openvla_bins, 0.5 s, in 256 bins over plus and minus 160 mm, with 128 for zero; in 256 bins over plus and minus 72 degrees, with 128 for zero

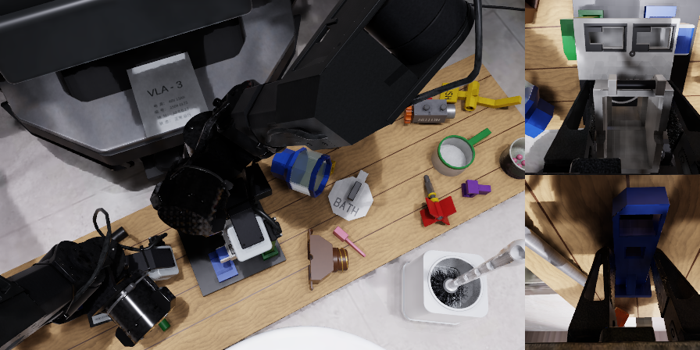R -238 174 740, -28 40 87, 34 89 -30, 26. L -38 63 693, 10 57 82, -91 37 -15, 43. Camera 912, 0 -35 -94

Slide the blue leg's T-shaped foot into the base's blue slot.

156 117 107 157 155 115 0 128 128 128 128 128 128 0
